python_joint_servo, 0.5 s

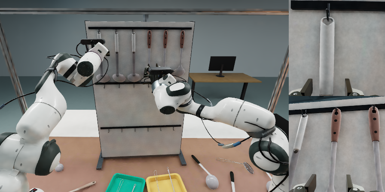R joints 17 6 32 -81 -124 138 112, 580 -38 852, 90 17 41, 19 -98 0, 48. L joints 67 -22 -70 -79 28 165 -48, 645 290 934, 99 7 12, 7 -100 0, 51. Camera -394 -2 1057, 92 1 -38, 2 -100 0
right.servo_j([0.295, 0.097, 0.561, -1.407, -2.171, 2.414, 1.952])
right.gripper.move(0.048)
left.servo_j([1.169, -0.390, -1.229, -1.377, 0.492, 2.876, -0.839])
left.gripper.move(0.051)

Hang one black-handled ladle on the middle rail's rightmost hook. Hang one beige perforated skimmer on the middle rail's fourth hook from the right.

right.servo_j([0.265, 0.035, 0.544, -1.470, -2.076, 2.457, 1.933])
left.servo_j([1.090, -0.419, -1.143, -1.419, 0.481, 2.880, -0.842])
left.gripper.move(0.052)
